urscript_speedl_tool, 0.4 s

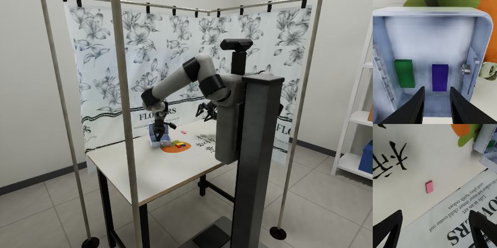R 99 477 1428, -62 78 9, -75 -55 -37, 76. L -181 573 1296, -12 99 -2, 25 1 -97, 29. Camera 618, 0 34 94, 100 0 0

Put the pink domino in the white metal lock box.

speedl(in_tool([-0.127, 0.065, 0.200, 0.83, -0.01, -0.30]), a=5) # right
rq_move(147) # right
speedl(in_tool([-0.102, 0.069, -0.171, 0.12, 0.21, -0.02]), a=5) # left
rq_move(255) # left
